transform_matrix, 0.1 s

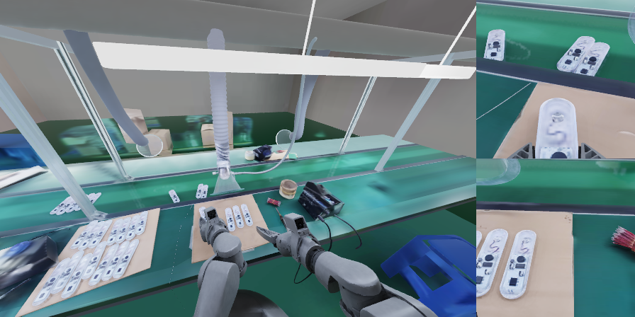R 403 -127 107, 79 25 -57, 30 -95 0, 119. L 481 179 48, 74 42 -52, 50 -87 0, 32. Base. Camera 43 25 640, 87 -1 -49, 0 -100 1
right matrix: 0.539 0.301 0.787 0.403 0.172 -0.954 0.248 -0.127 0.825 0.001 -0.566 0.107; gripper: 0.119
left matrix: 0.452 0.497 0.740 0.481 0.259 -0.868 0.424 0.179 0.853 0.000 -0.521 0.048; gripper: 0.032
base: 0.000 0.000 0.000

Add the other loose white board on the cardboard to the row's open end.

right gripper: 0.120
left matrix: 0.455 0.488 0.745 0.481 0.254 -0.873 0.417 0.176 0.854 0.000 -0.521 0.050; gripper: 0.028
